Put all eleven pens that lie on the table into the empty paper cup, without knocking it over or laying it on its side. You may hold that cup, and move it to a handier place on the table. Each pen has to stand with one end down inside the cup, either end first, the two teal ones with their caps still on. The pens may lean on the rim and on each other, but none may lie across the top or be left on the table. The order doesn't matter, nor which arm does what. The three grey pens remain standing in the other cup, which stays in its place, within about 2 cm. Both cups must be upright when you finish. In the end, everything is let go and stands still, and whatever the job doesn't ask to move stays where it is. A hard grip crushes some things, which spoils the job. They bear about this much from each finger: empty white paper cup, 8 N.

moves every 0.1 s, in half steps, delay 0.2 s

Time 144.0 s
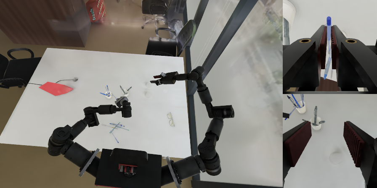C561 R529754423436567538552501586047e633740345 L452814405469581549425511434006e407769356

L500408500496478476500
L504388502495476472500
L504386500495478474500
L504386500495476474500
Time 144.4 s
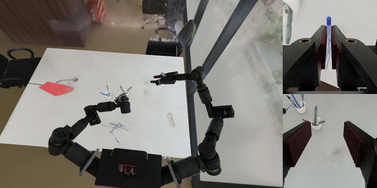C561 R529754423436567538552501586047e633740345 L452803405473586544434517427006e409765358

L506386501495476474500
L506386501497478474500
L504386500497476474500
L504400500497476474500
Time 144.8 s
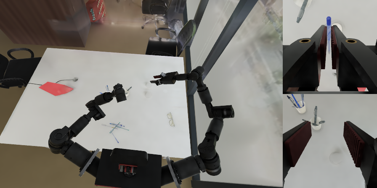C561 R529754423436567538552501586047e633740345 L453779405482591537452525416006e415754364

L504412500497476474500e506436521
L504452500499488486500e496460517
L498484504
hold
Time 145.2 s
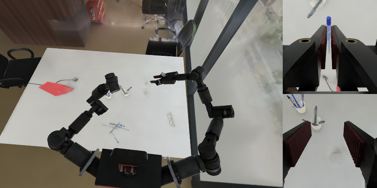C561 R529754423436567538552501586047e633740345 L454760404493594533473530409006e419743367

hold
L500504504500498498500e494502501
L500514516499494492500e476510504
L495530531500486482500e453520509
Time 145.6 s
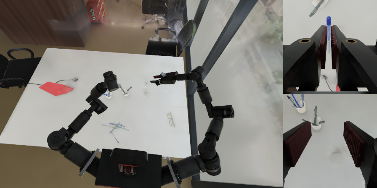C561 R529754423436567538552501586047e633740345 L454759405494594533473530408006e417741368

L488542543500480476500e427530510
L479550554497476470500e406534510
L472552561499470466500e388538503
L464552562498466464500e371536495
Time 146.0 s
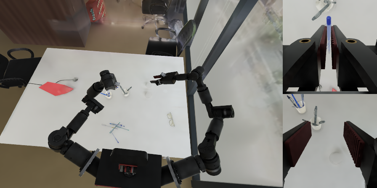C561 R529754423436567538552501586047e633740345 L454766412504595532488532406006e407746369

L456546559496464462500e360532486
L447538554496462460500e355524475
L442530546498460460500e351516463
L439522536496462464500e357504454
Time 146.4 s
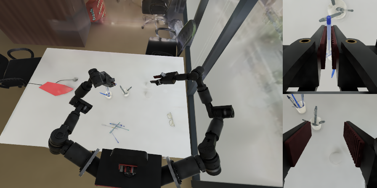C561 R529754423436567538552501586047e633740345 L448776424523592533522529407006e381752368

L441508528497466466500e366490449
L444500520497468468500e380482446
L449496513495472472500e394474447
L458492506496476476500e413468453
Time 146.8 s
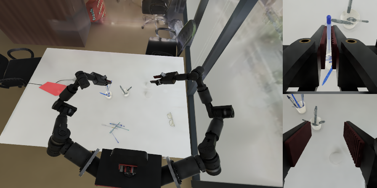C561 R529754423436567538552501586047e633740345 L437778432538584539553515417006e353753359

L466490503496480482500e431470459
L476492500497486488500e453474469
L486494501499494492500e472484481
L492498501e487496489
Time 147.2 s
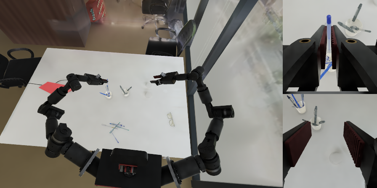C561 R529754423436567538552501586047e633740345 L430776433545578544568502427006e336748351

L496502500
hold
hold
hold
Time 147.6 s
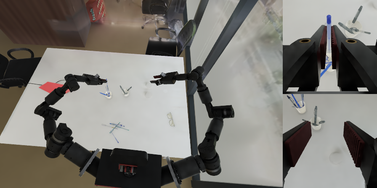C561 R529754423436567538552501586047e633740345 L429776433546577544570500428006e333746348

L502512498
L504522498
L504528498500498500500
L504530498
L504530496
L504528498502500500500
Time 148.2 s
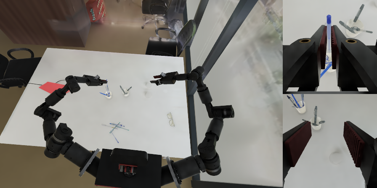C561 R529754423436567538552501586047e633740345 L429780433546577545570500429006e332748347

L502528500
L500532498
L500532498
L500528500
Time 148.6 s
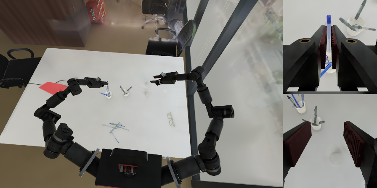C561 R529754423436567538552501586047e633740345 L430785433546576546570501429006e332750344

L500526500
L500526500
L500526498
L500524498
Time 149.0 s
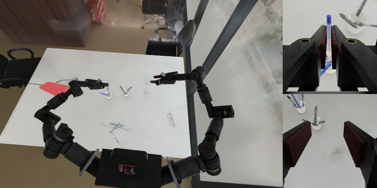C561 R529754423436567538552501586047e633740345 L430791433546576546570500429006e331753342

L500520500
L500518500
L498516500
L498516500
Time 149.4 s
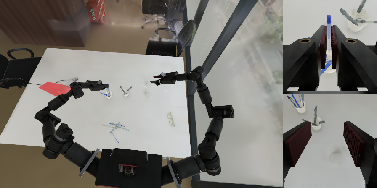C561 R529754423436567538552501586047e633740345 L430795432546576546570500429006e331754341

L500514500
L500512500
L500512500
L500508500
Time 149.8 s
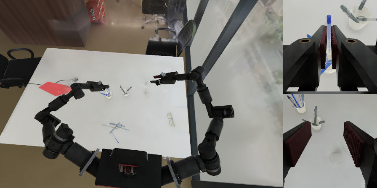C561 R529754423436567538552501586047e633740345 L430798433546576546570500429006e331755340

L500508500
L500508500
L500508500
L500506500
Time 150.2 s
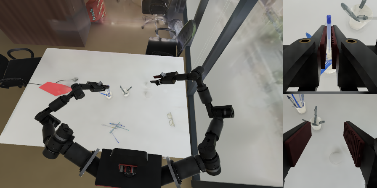C561 R529754423436567538552501586047e633740345 L430800433546576546570500429006e331756339

L500506500
L500506500
L500506500
L500506500
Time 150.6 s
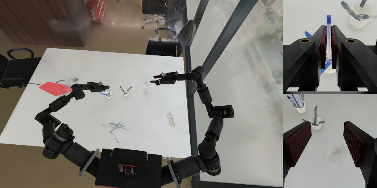C561 R529754423436567538552501586047e633740345 L430801433546576546570500429006e331757339

L500506500
L500506500
L500506500
L500506500
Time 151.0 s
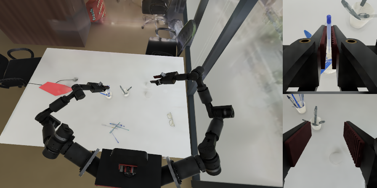C561 R529754423436567538552501586047e633740345 L430802433546576546570500429006e331757339

L498504500
L500504500
L500506500
hold
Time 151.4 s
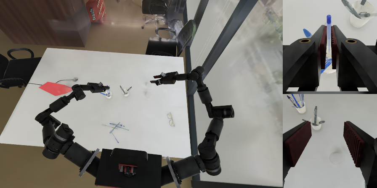C561 R529754423436567538552501586047e633740345 L430803433546576546570500429006e331757338

hold
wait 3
L500512500
L500524498
L500520498
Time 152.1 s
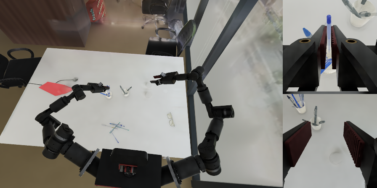C561 R529754423436567538552501586047e633740345 L430804433546576546570501429006e331758338

L500520500
L500524500
L500520498
L500510498
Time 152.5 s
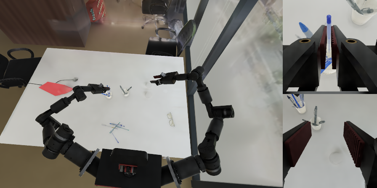C561 R529754423436567538552501586047e633740345 L430809433546576546570501429006e331759337

L500506500
L500502500500500500516
L500500500500500500516
L500500500500500500512
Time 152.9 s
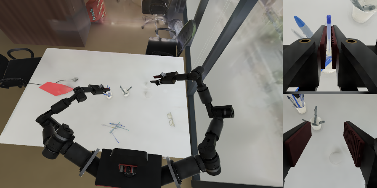C561 R529754423436567538552501586047e633740345 L430811432546576546570500429007e331760336

hold
hold
hold
hold
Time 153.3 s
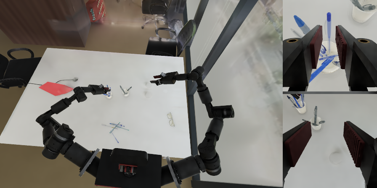C561 R529754423436567538552501586047e633740345 L430811432546576546570500429019e331760336

L498482498
L498464496
L497450492
L491432493
L478432482504500496530
L465436471505500493530
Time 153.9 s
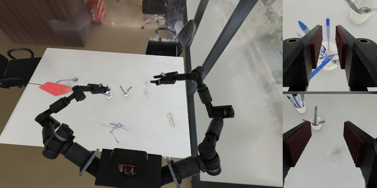C561 R529754423436567538552501586047e633740345 L429804431546577545570501428019e330758336

L458440464505500493521
L458442464505500491505
L458442464505500491500
L456442464505500493500
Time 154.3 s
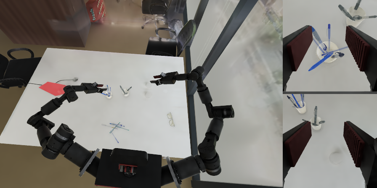C561 R529754423436567538552501586047e633740345 L423790425550572548570500428048e322752330

L474468479
L493494495
hold
hold
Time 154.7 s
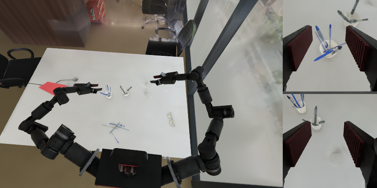C561 R529754423436567538552501586047e633740345 L416780420552569550570500428048e315748322

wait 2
L510484477486496497500
L522470456472494497500
L525460451468496499500
L525456451466496499500
L525454451466498499500
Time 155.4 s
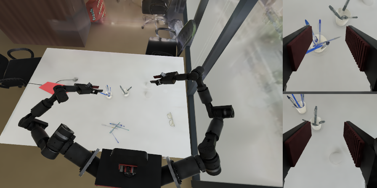C561 R529754423436567538552501586047e633740345 L419778413552575541572488431048e317744328

L525454451466500501500
L515470474482502502500
L508484497
hold
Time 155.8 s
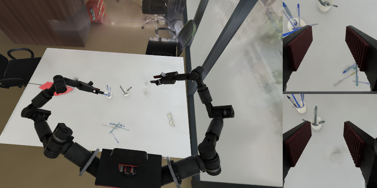C561 R529754423436567538552501586047e633740345 L424770403552583522573471437048e322735340

hold
L504512500496498500500e504506504
L512544497484498500500e520522516
L525584487470500503500e544544534
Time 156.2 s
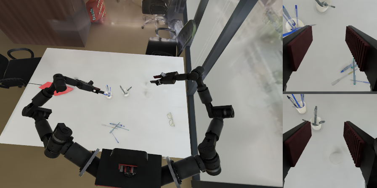C561 R529754423436567538552501586047e633740345 L425769403552583521573471438048e324735342

L541622472459500508500e570560551
L561648450449504513500e597570562
L574662422442508520500e623572566
L582658395441514530500e649568565
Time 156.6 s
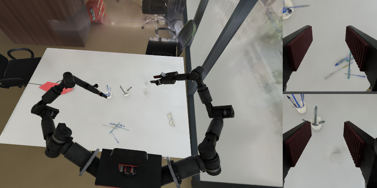C561 R529754423436567538552501586047e633740345 L430789398547588500575460447048e334743350

L579648371444522540500e673560559
L568624362453528547500e686544545
L549596368461528552500e688528527
L532562382471530555500e686514511
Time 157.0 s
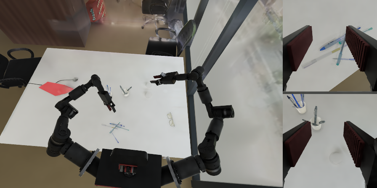C561 R529754423436567538552501586047e633740345 L444822376522589459580460456048e365756362

L516534402481530554500e674502494
L508516425491528549500e655496482
L503500449498522542500e626490477
L501492468503516532500e594488476
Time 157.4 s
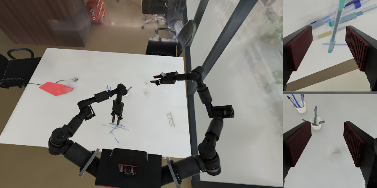C561 R529754423436567538552501586047e633740345 L449834353478579443581483445048e400759364

L502492482502510518500e555494484
L501496494501504506500e523496494
hold
hold
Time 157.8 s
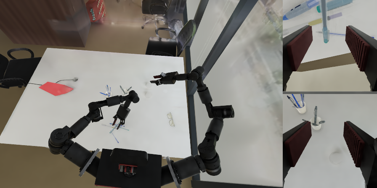C561 R529754423436567538552501586047e633740345 L449833346457573446577498437048e418758360

hold
hold
L500502500500500500478
L498502502500500502478
L496502502500500502485
